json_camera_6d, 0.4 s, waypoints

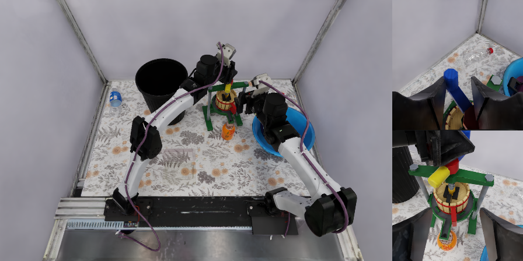R 190 -135 837, -34 -71 62, 94 -31 17, 69. L 154 -263 903, 71 -54 45, 70 61 -37, 35. Camera 961, -1 -51 -86
{"right": {"position": [0.190, -0.135, 0.837], "rotation": [-0.068, -0.634, -0.770, 0.937, -0.306, 0.169], "gripper": 0.069}, "left": {"position": [0.154, -0.263, 0.903], "rotation": [0.070, -0.579, -0.813, 0.702, 0.607, -0.372], "gripper": 0.035}}

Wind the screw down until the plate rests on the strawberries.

{"right": {"position": [0.190, -0.135, 0.837], "rotation": [-0.069, -0.634, -0.770, 0.937, -0.306, 0.168], "gripper": 0.070}, "left": {"position": [0.141, -0.271, 0.902], "rotation": [0.073, -0.577, -0.814, 0.720, 0.595, -0.357], "gripper": 0.034}}
